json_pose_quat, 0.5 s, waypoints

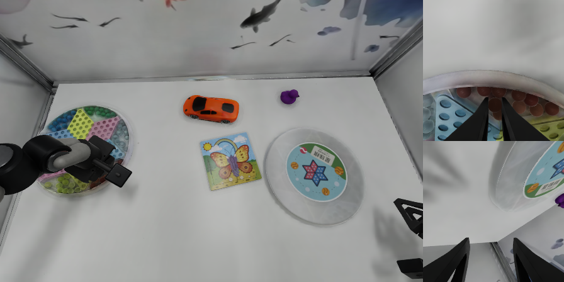R 377 -460 86, 69 7 -72, 39 80 46, 43. L 496 273 23, 0 -1 -100, -87 49 0, 12. Camera 350 -4 551, 39 -2 -92, -1 -100 1
{"right": {"position": [0.377, -0.460, 0.086], "rotation": [0.345, 0.279, 0.883, 0.150], "gripper": 0.043}, "left": {"position": [0.496, 0.273, 0.023], "rotation": [0.002, 0.505, -0.863, 0.002], "gripper": 0.012}}

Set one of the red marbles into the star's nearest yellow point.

{"right": {"position": [0.377, -0.460, 0.085], "gripper": 0.045}, "left": {"position": [0.498, 0.281, 0.051], "rotation": [0.003, 0.507, -0.862, 0.001], "gripper": 0.008}}
